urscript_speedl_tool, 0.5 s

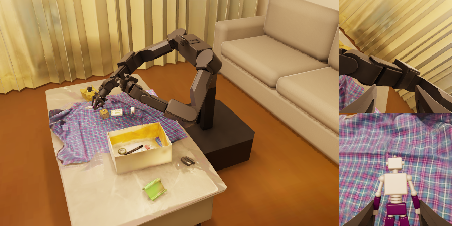R -481 1096 1665, -51 67 -54, -51 27 82, 46. L -272 866 1632, -52 -6 85, 55 -79 28, 42. Base. Camera 1200, 0 56 83, 100 0 0

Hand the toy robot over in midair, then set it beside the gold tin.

speedl(in_tool([-0.030, 0.058, 0.134, -0.51, -0.34, -0.16]), a=5) # right
rq_move(163) # right
speedl(in_tool([0.000, 0.008, 0.007, -0.02, 0.00, 0.01]), a=5) # left
rq_move(145) # left
set_base([0.000, 0.000, 0.006])
